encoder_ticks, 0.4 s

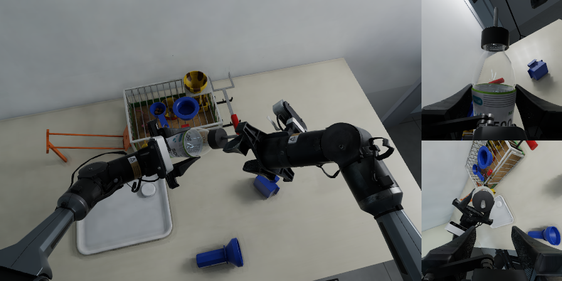R joints 4 79 -71 40 65 30, 311 -153 305, 38 60 -71, -44 -56 -70, 62. L joints -24 116 -74 73 -46 -18, 404 -60 222, 32 -92 -24, -81 -13 -58, 69. Camera 68 -40 864, 46 -10 -88, -21 -98 0
2092,2948,1237,2509,2790,2393,62,1772,3369,1203,2881,1522,1846,69

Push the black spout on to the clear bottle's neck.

2093,2947,1227,2495,2790,2404,62,1735,3305,1212,2757,1758,1967,54
